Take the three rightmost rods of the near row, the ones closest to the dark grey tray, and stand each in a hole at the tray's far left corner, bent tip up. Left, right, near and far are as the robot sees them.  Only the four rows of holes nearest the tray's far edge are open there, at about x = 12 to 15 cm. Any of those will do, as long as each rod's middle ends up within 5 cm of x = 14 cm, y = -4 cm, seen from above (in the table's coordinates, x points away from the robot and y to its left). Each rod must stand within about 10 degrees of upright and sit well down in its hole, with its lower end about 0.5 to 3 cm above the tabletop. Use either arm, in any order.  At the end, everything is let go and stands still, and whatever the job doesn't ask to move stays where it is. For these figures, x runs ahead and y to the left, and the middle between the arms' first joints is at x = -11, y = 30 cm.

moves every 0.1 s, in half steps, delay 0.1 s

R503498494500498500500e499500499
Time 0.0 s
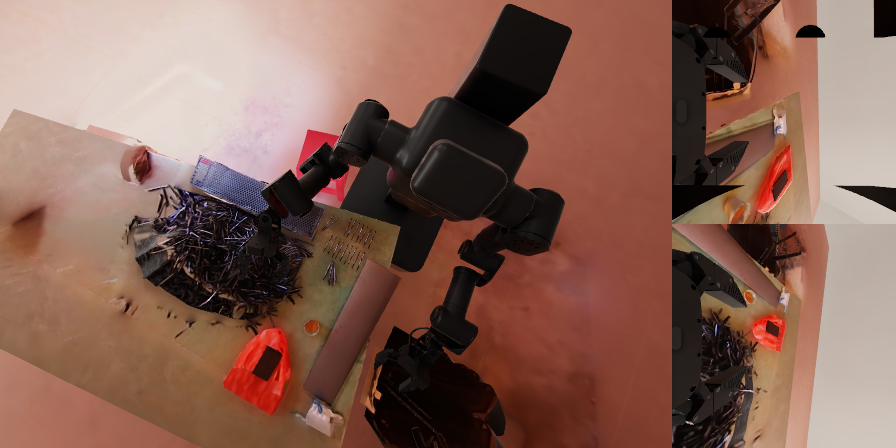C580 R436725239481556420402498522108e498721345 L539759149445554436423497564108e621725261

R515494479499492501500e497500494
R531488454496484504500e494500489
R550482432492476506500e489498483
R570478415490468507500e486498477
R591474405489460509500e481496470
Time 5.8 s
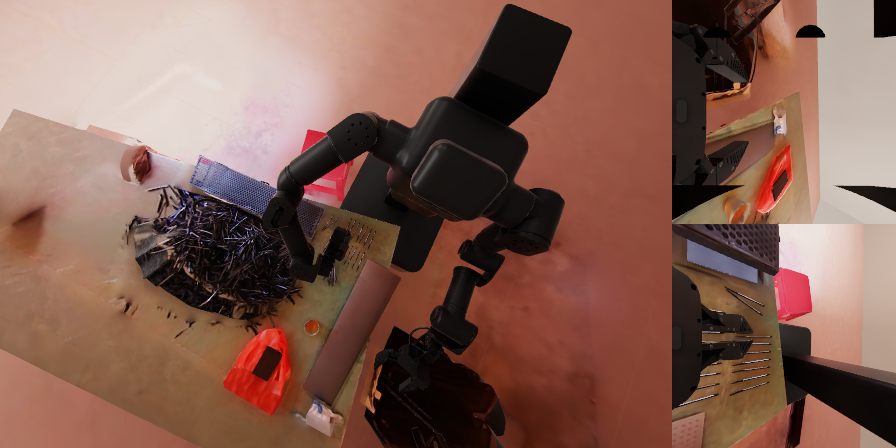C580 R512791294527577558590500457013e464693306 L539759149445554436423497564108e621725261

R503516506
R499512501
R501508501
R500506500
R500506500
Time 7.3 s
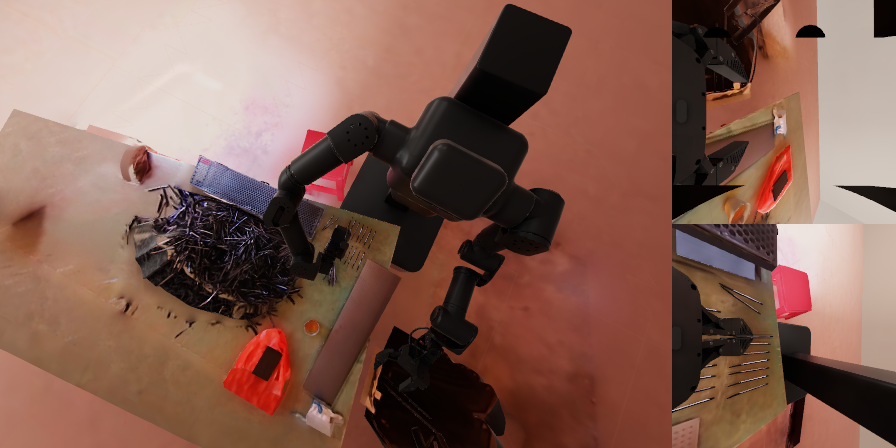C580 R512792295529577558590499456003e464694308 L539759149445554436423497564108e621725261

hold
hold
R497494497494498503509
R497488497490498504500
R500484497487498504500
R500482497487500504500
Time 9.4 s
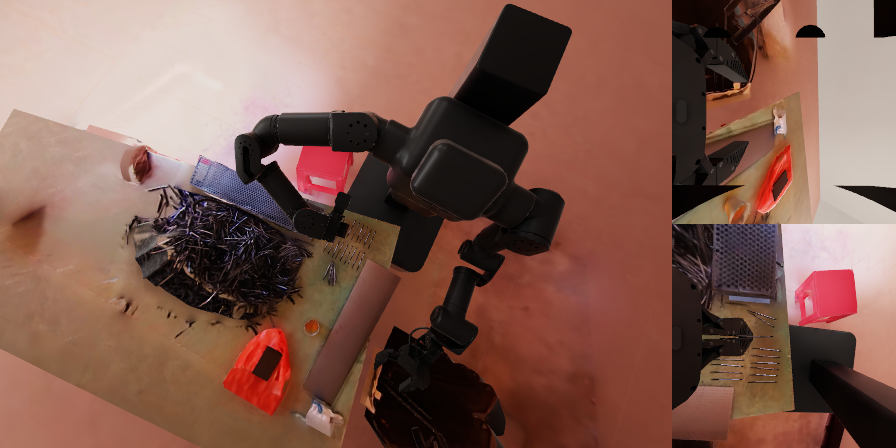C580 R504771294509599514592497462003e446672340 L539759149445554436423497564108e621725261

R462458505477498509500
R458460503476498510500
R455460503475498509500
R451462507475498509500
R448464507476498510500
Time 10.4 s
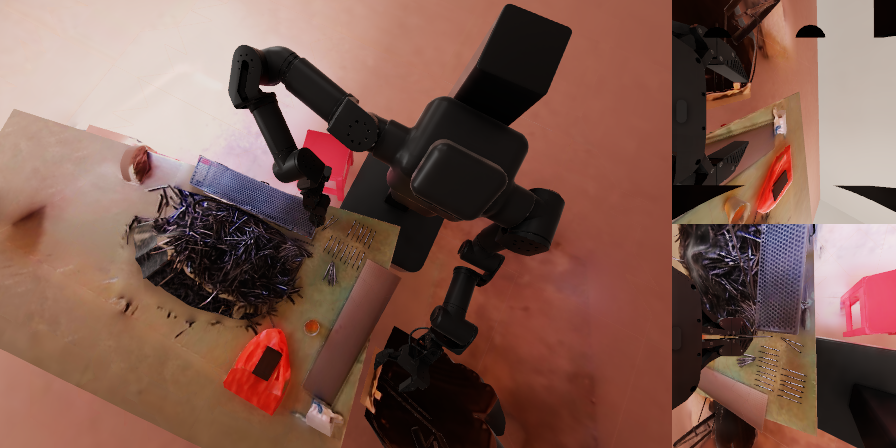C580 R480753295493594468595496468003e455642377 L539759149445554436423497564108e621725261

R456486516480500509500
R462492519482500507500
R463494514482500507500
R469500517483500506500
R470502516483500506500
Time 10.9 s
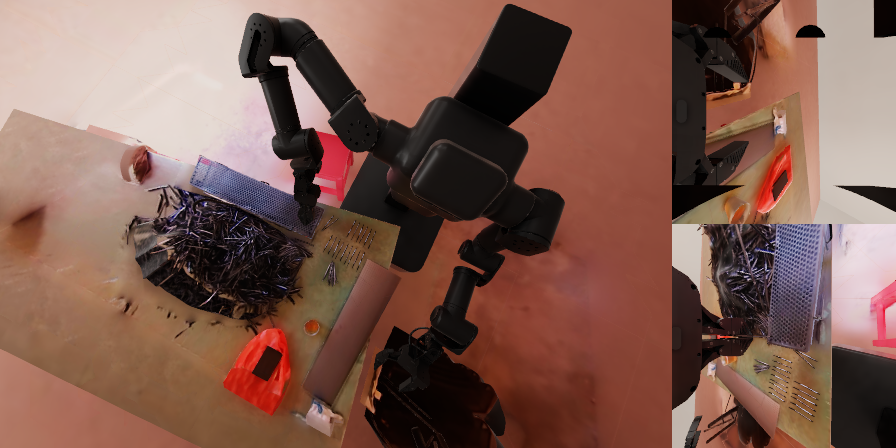C580 R470750296487586451595497470003e465633388 L539759149445554436423497564108e621725261

R475506517486500506500
R476508516486500506500
R479508513486500506500
R482510513487500504500
R486510509487500504500
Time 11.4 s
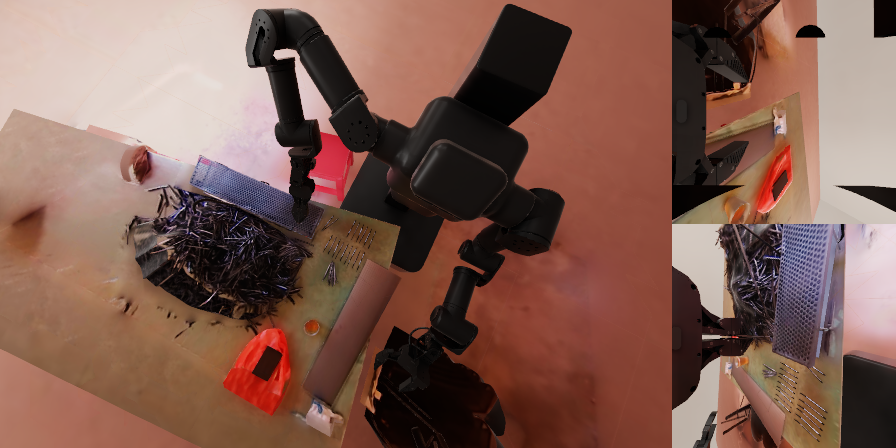C580 R463750298483576437596499472003e470631392 L539759149445554436423497564108e621725261

R487510507487500504500
R494510506487500504500
R494512506487500504500
R496514504489500503500
R497514503490500504500
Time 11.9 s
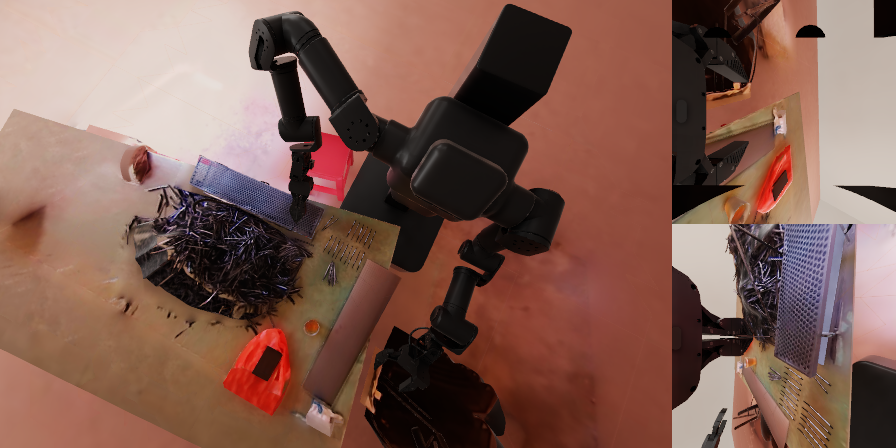C580 R461752299480567429596500473003e470635393 L539759149445554436423497564108e621725261

R499512501494500503500
R501514501
R500512500
R500512500
R500508500
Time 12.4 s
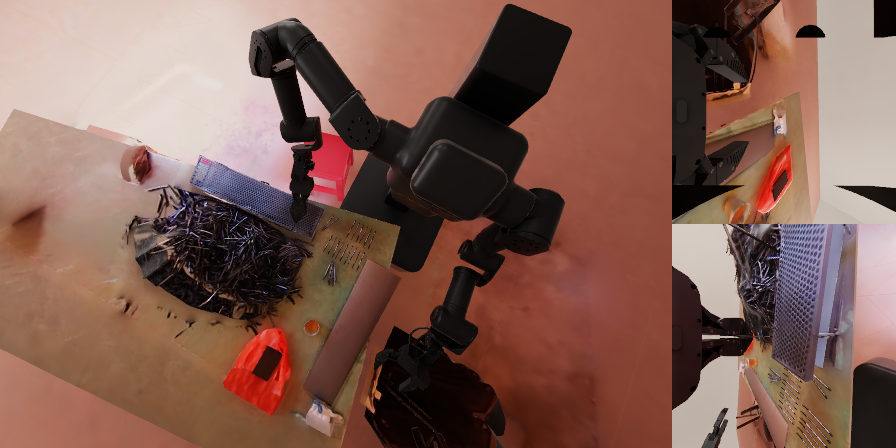C580 R461755300479564426596500473003e468639392 L539759149445554436423497564108e621725261

hold
hold
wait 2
R499504499
R499508499
R500510500
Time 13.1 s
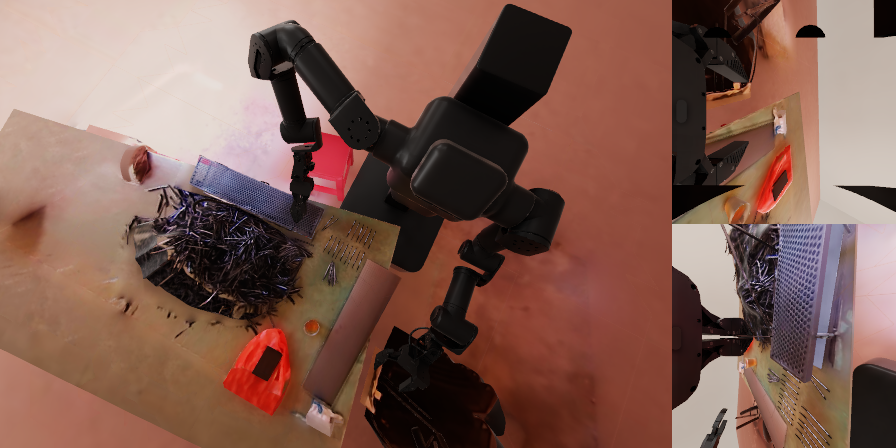C580 R461756299479564426596500473003e467640391 L539759149445554436423497564108e621725261

R500512500
R500516500
R500518500
R501528501
R501536501
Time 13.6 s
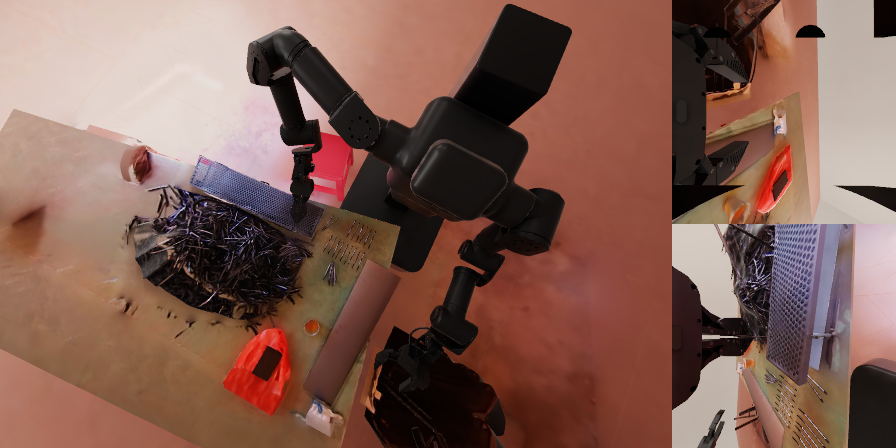C580 R460760299479564426596500472003e464643389 L539759149445554436423497564108e621725261

R504524501
R503520500
R500522500
R500524500
R500516503
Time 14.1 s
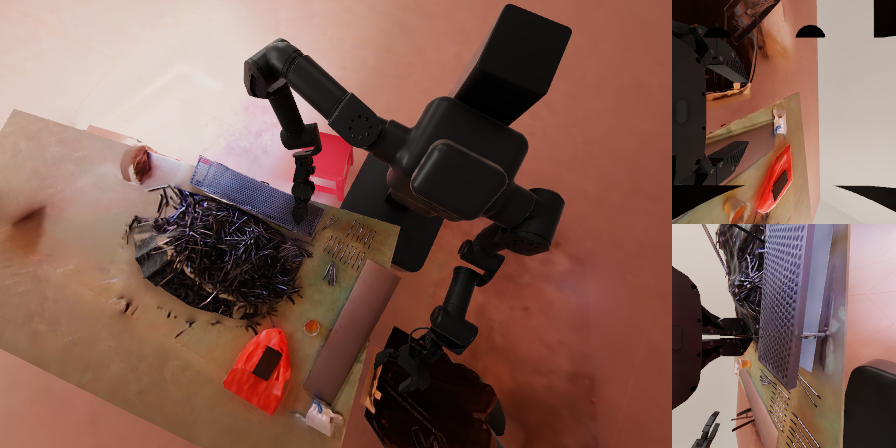C580 R461766299479564426596500473003e460648385 L539759149445554436423497564108e621725261

R501512501
R500514500
R500516500
R499516501
R500516503
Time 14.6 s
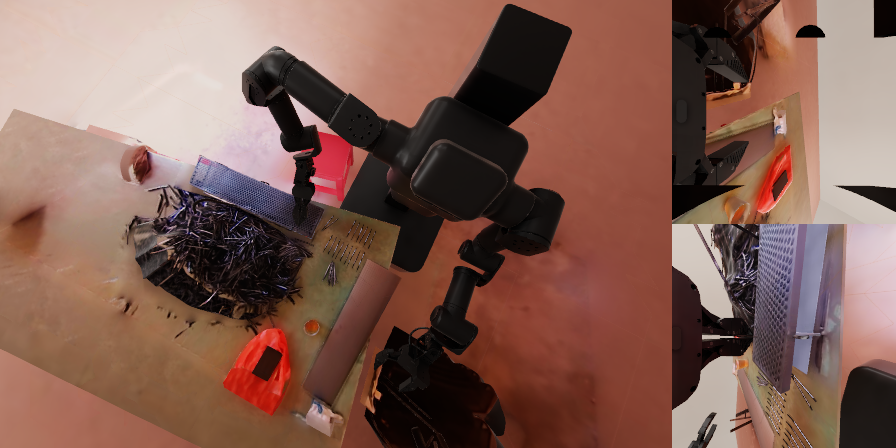C580 R461770300479564426596500473003e457651381 L539759149445554436423497564108e621725261

R500510500
R501506501
hold
hold
hold
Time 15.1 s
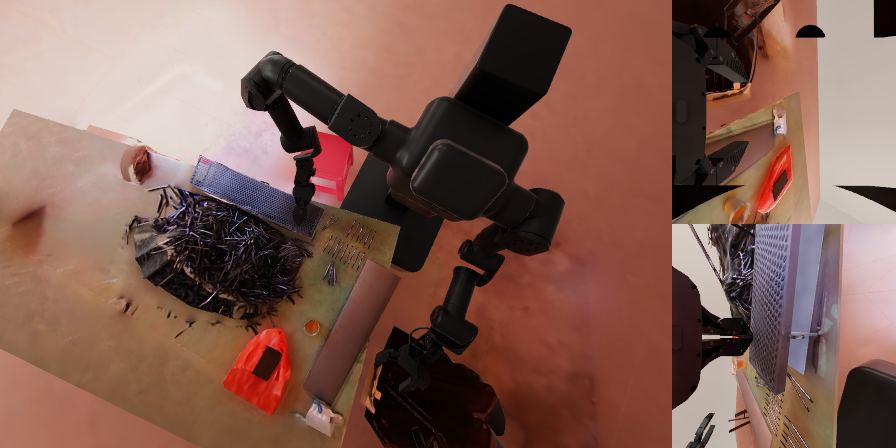C580 R461772300479564426596500473003e456653379 L539759149445554436423497564108e621725261

hold
R499500499500500500514
R499500499500500500510
R500500500500500500507
hold
hold
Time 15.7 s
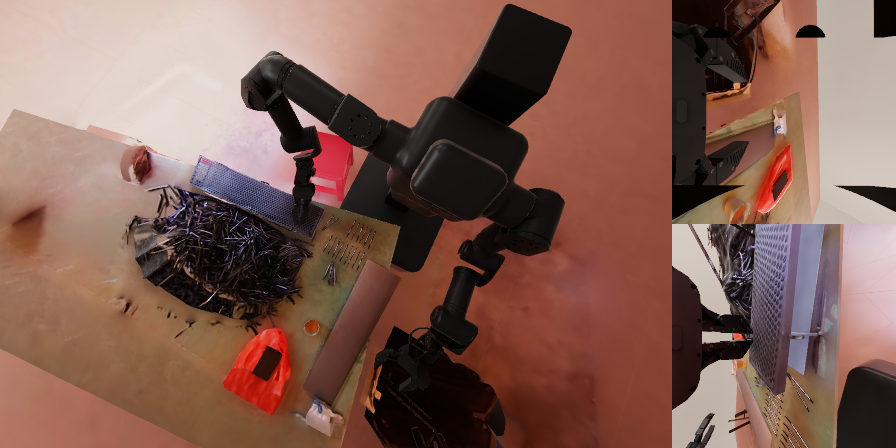C580 R461772300479564426596500473012e457652380 L539759149445554436423497564108e621725261

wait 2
R509480506513504493500
R518462513527508484500
R528446505528512483500
R538450501527510484500
R550460501528510483500
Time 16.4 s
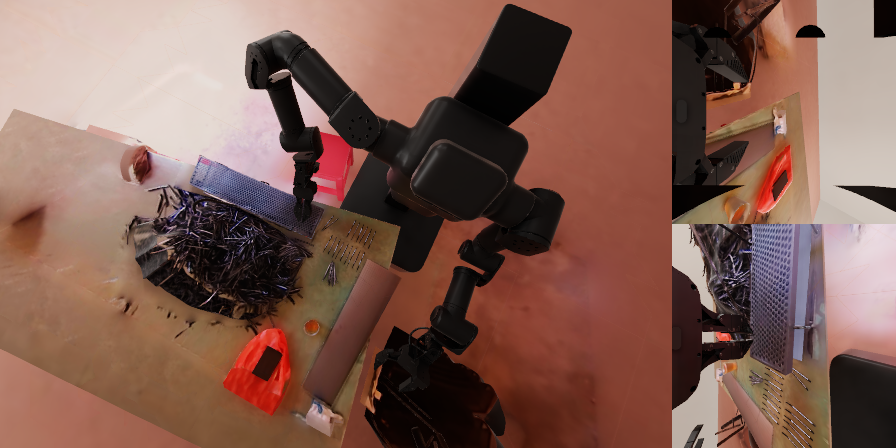C580 R465766303482579441594496466012e463643388 L539759149445554436423497564108e621725261

R554468502528510483500
R558476498528508483500
R558482501528506483500
R558488492527506481500
R557494494528508483500
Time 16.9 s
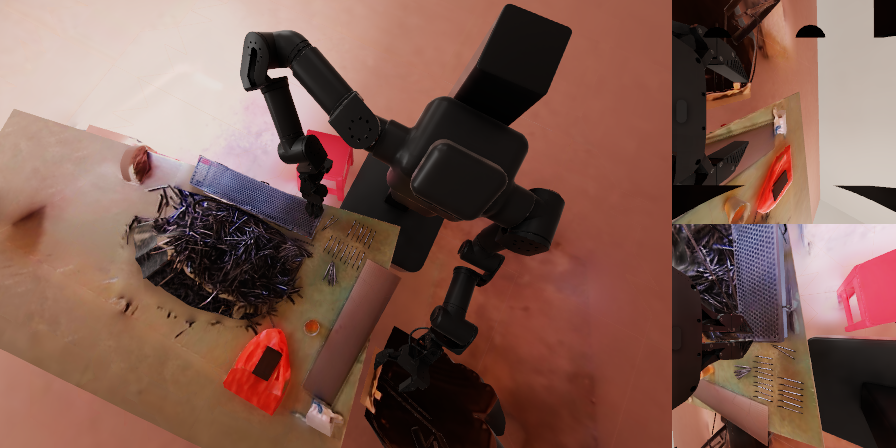C580 R479761306492594468589492455012e461642385 L539759149445554436423497564108e621725261

R554502494528508483500
R551510494528508483500
R544518495528508483500
R541522495530508481500
R534528497530508481500
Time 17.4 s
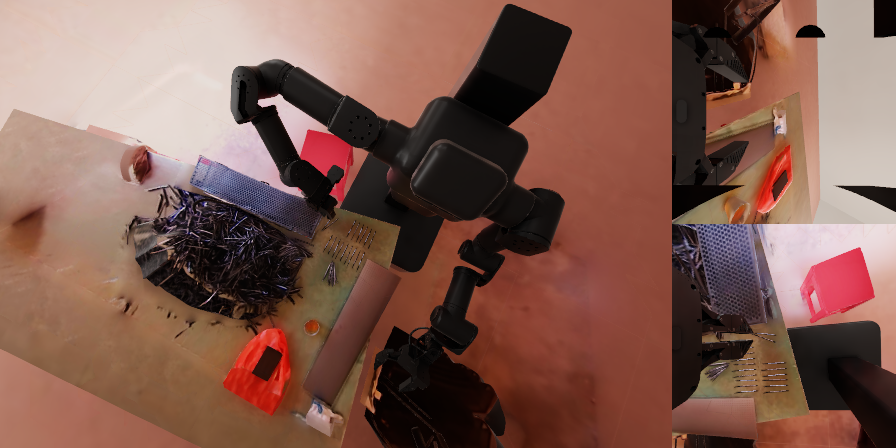C580 R492764307507600495582492444012e451652370 L539759149445554436423497564108e621725261

R530530496528508483500
R523536497530510484500
R518540498531510483500
R513546501532510481500
R507550501532510481500
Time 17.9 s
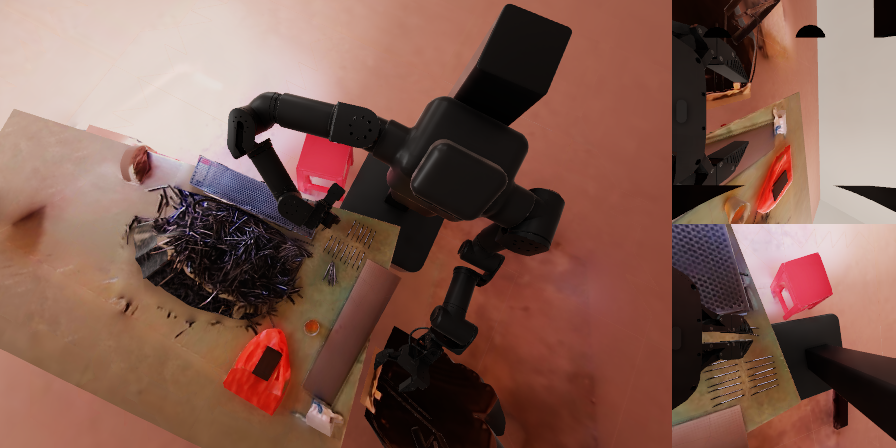C580 R499772306524595520576495435012e445663351 L539759149445554436423497564108e621725261

R501550501530508484500
R497544503525508488500
R499536504521506490500
R499528504517504491500
R497524503513504493500
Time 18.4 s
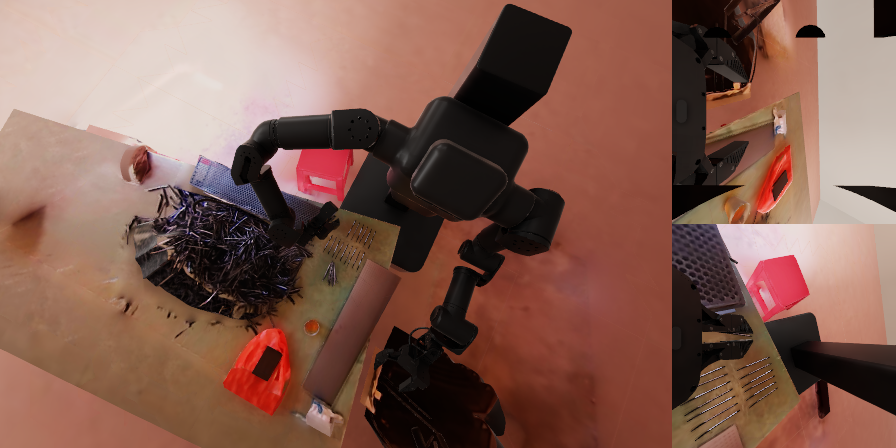C580 R500782306538584539571501429012e446673335 L539759149445554436423497564108e621725261

R497520503511504494500
R499516504510504496500
R501516504508502494500
R500516506508502494500
R499516504510502496500
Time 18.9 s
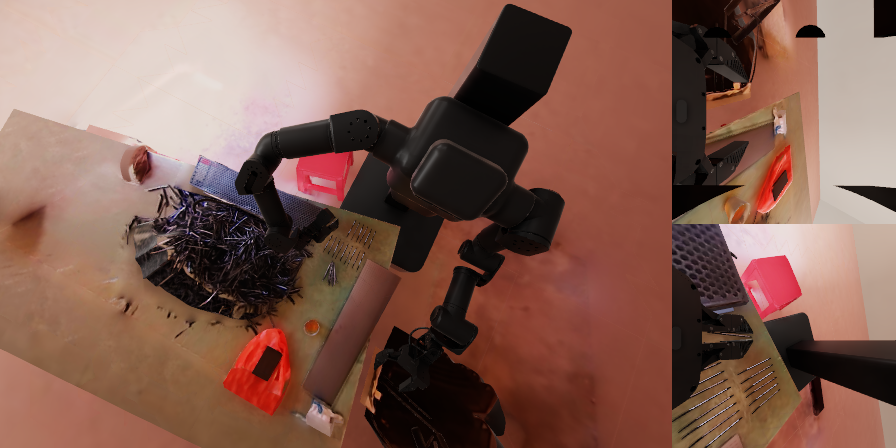C580 R499786306543579544568504427012e448678328 L539759149445554436423497564108e621725261

R500510503
R503504503
R501500504
R501500504
R501500504
R501500504
R501500504
hold
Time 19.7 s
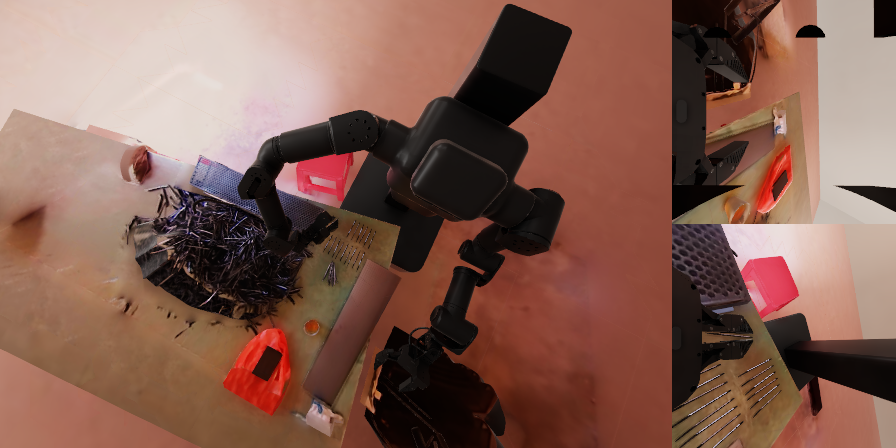C580 R499788306544577547568505427012e450680326 L539759149445554436423497564108e621725261

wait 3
R516516515494500494500
R531534531489502492500
R521532527496500496500
R510518513
R503512497
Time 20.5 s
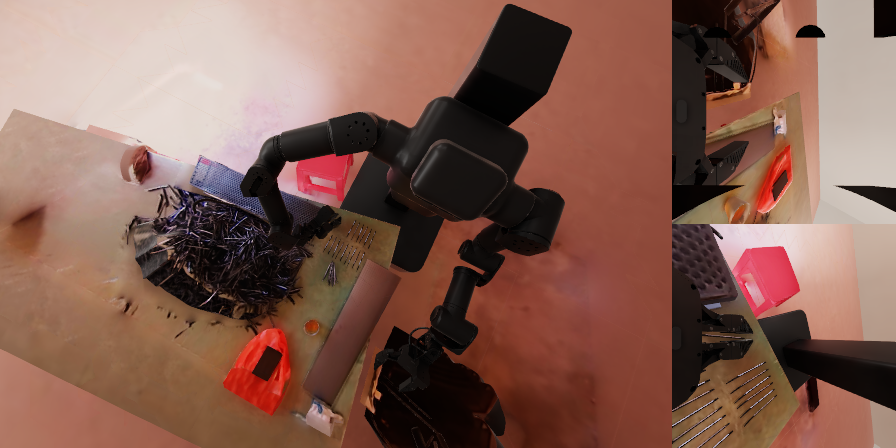C580 R503793311547577544568500427012e450682328 L539759149445554436423497564108e621725261

R500508500
R500506497
R500506497
R500506497499500499496
R500506497
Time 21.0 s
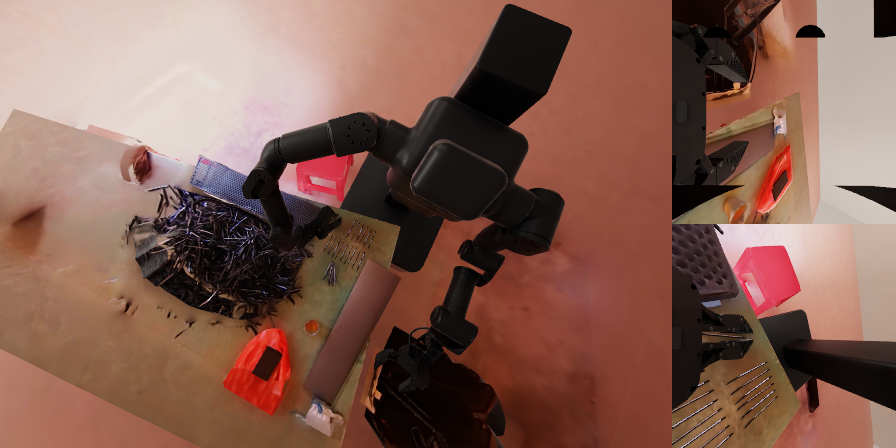C580 R503794311548576544568500427012e451683327 L539759149445554436423497564108e621725261

R500506497499500501495
R501506496499500501495
R500506497499502501495
R499506496
R499498499500486503500
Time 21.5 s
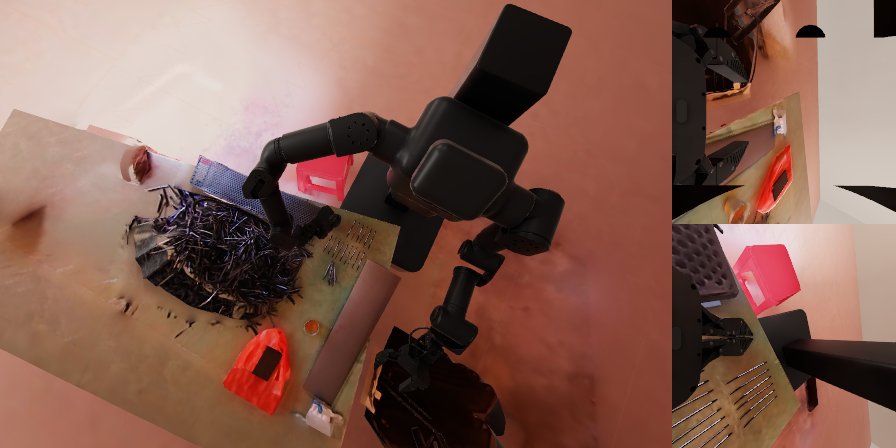C580 R503794311548576543568499427003e451684327 L539759149445554436423497564108e621725261

R497490500500472503500
R497492497499464501500
R499496493499464499506
R499500493499464499500
R497502494499466501500
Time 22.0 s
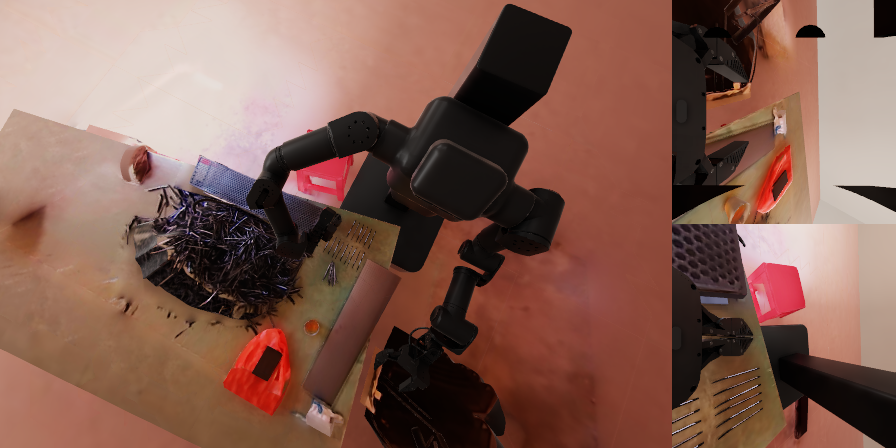C580 R503793312535576554584499446003e454685319 L539759149445554436423497564108e621725261

R496500496499466501500
R496500496500464500500
R497504494499480501500
R501506493497494500500
R499504496500500500514
